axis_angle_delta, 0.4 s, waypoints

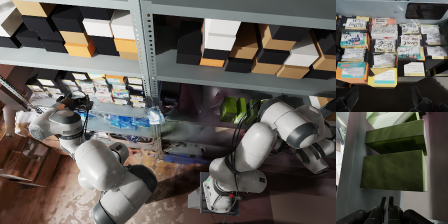R 379 -667 460, 88 30 -36, 37 2 93, 9. L 348 522 685, 85 0 -52, 0 100 0, 89. Camera -181 19 1520, 49 2 -87, 7 -100 2

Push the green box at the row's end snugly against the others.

right position: 7.4 -0.3 -3.1; rotation: 0.97 -0.25 -0.02 2.6; gripper: 0.8
